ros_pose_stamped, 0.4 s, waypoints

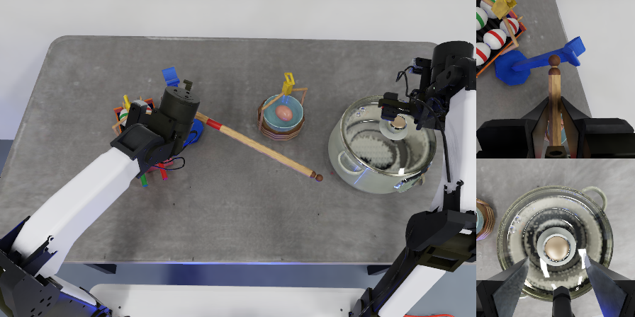R 418 -389 222, 30 -6 -95, -21 -98 0, 71. L 425 111 239, 79 -2 -62, 57 -35 74, 15. Camera -6 -1 852, 45 -1 -89, 1 -100 2
right_pose: {position: {x: 0.4180, y: -0.3889, z: 0.2218}, orientation: {x: 0.982, y: -0.105, z: 0.154, w: 0.015}}
right_gripper: {position: 0.0713}
left_pose: {position: {x: 0.4246, y: 0.1114, z: 0.2387}, orientation: {x: 0.740, y: 0.511, z: 0.355, w: 0.256}}
left_gripper: {position: 0.0149}

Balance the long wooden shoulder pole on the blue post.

right_pose: {position: {x: 0.4181, y: -0.3890, z: 0.2216}, orientation: {x: 0.982, y: -0.105, z: 0.154, w: 0.015}}
right_gripper: {position: 0.0715}
left_pose: {position: {x: 0.4532, y: 0.1515, z: 0.2631}, orientation: {x: 0.562, y: 0.700, z: 0.332, w: 0.290}}
left_gripper: {position: 0.0000}
